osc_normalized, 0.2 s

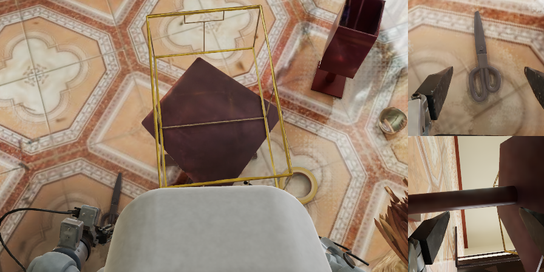R 340 -98 184, 73 68 13, -9 -9 99, 76. L 293 263 108, 59 -15 -79, -25 -97 0, 75. Camera 11 9 1354, 37 -1 -93, -2 -100 0

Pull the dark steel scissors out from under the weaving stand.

done
